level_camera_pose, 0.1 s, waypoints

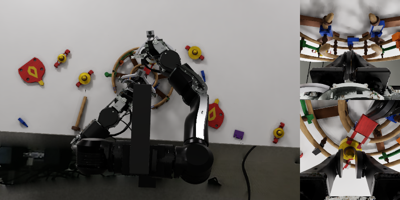R 11 1471 395, 0 99 16, -100 1 -6, 21. L -22 1492 325, 34 65 68, -90 1 43, 0. Camera 1560, 0 99 15, 100 0 0
R503868349500599516400501494021 L494873331534565568410501543000

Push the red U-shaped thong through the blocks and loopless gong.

R503868349501598517400502494032 L493869330534564569410501543000
